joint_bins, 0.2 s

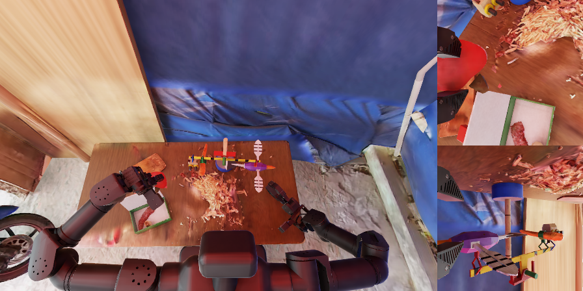R joints -14 -77 69 -99 38 -4 -50, 402 -245 117, 76 65 1, 0 -2 100, 61. L joints -76 88 -64 -130 -10 -13 -83, 379 307 267, 34 -2 -94, -51 83 -21, 44. Camera 64 8 1268, 45 1 -90, -1 -100 -1

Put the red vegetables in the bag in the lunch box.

128 128 128 128 128 128 128 146 128 130 128 130 126 97 132 0
